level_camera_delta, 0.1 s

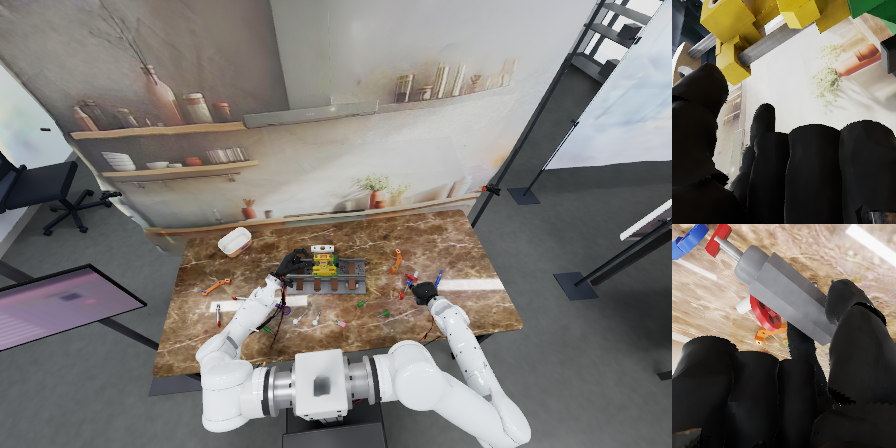R 329 1156 498, -39 92 10, -7 8 -99, 23, tips 11 -124 207, 17 -159 189, -24 -127 100, -12 -128 91, 9 -120 81. L -153 1053 631, 97 -26 0, 0 0 100, 33, tips -28 122 204, -15 159 196, -28 125 101, -16 123 93, 2 118 87. Camera 1262, -2 79 62, 100 2 0

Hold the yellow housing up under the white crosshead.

R482469506505504507477t500500500 L499499501500500500502t500500500i500500500
